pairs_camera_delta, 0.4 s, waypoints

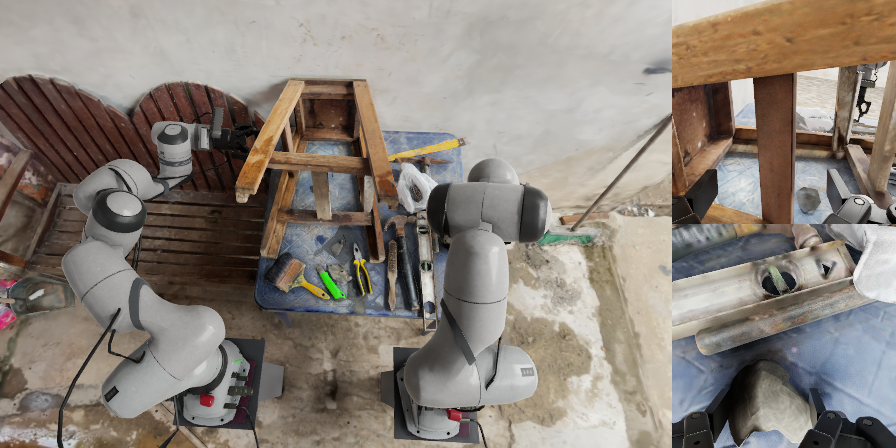R 426 63 1315, -43 22 88, 32 -87 37, 67. L -251 -282 1256, 98 5 20, 6 86 -50, 88. Camera 1244, -1 -40 -92

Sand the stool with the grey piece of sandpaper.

R: position x=+0 y=+1 z=+0 rotation rx=-0.1 ry=-0.1 rz=-0.3 grip=+21 | L: rotation rx=+0.0 ry=+0.1 rz=-0.1 grip=-1
